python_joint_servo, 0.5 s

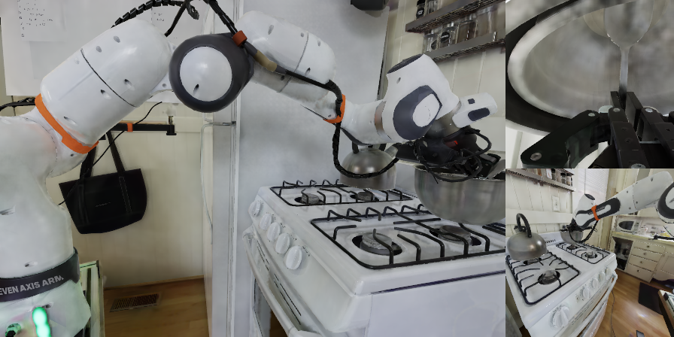R joints -27 52 10 -59 -17 154 11, 872 -343 120, 63 -28 -72, 40 92 0, 10. Camera 108 -544 232, 52 83 -17, 85 -53 3
arm.servo_j([-0.476, 0.911, 0.167, -1.028, -0.291, 2.682, 0.184])
arm.gripper.move(0.010)

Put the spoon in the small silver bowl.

arm.servo_j([-0.474, 0.922, 0.165, -1.012, -0.293, 2.682, 0.182])
arm.gripper.move(0.000)
